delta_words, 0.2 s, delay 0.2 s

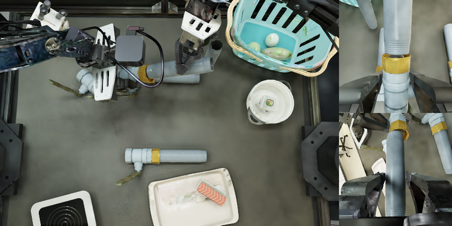R 37 519 177, -35 76 -55, 33 65 69, 33. L -63 586 177, 60 80 -2, -1 -1 -100, 37. Camera 734, 2 99 15, 100 -2 0

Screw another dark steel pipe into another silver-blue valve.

R left 5 down 10 tipnear 1 tipright 1 close 33 L close 37
